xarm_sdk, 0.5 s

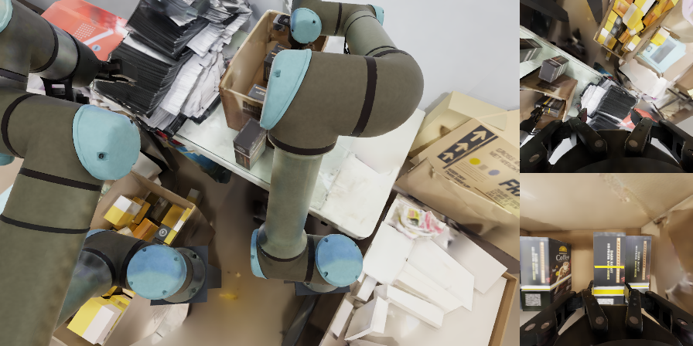R 670 -192 121, 0 0 -100, 88 -48 1, 60. L 371 271 410, 48 0 -88, 2 100 1, 87. Camera -45 -8 871, 38 -4 -92, -6 -100 2
right.set_servo_cartesian([670.5, -191.8, 120.9, 179.7, 0.0, 61.6])
right.set_gripper_position(582)
left.set_servo_cartesian([371.4, 270.7, 410.0, 179.2, 28.4, 178.7])
left.set_gripper_position(845)

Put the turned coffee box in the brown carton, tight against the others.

right.set_servo_cartesian([698.2, -207.6, 120.5, 179.7, 0.1, 61.4])
right.set_gripper_position(575)
